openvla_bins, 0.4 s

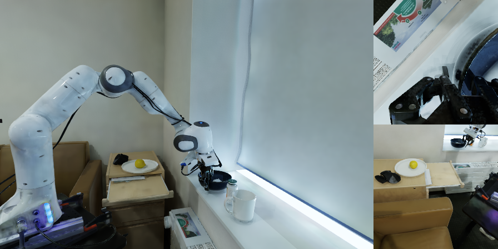R 108 315 1020, 12 93 36, 47 -37 80, 28. Camera 709, 0 -99 -13

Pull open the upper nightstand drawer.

85 91 114 119 73 121 158
